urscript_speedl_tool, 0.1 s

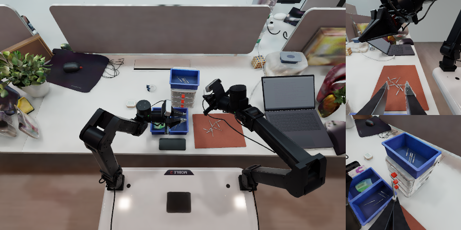R 151 709 493, -60 47 64, 73 0 68, 2. L 52 762 416, 100 1 0, 0 -2 -100, 22. Camera 937, 0 87 49, 100 0 0

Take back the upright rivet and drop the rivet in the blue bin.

speedl(in_tool([0.222, 0.017, 0.131, -0.24, -0.65, 0.18]), a=5) # right
rq_move(255) # right
speedl(in_tool([0.023, -0.009, 0.007, 0.02, 0.12, -0.06]), a=5) # left
rq_move(191) # left
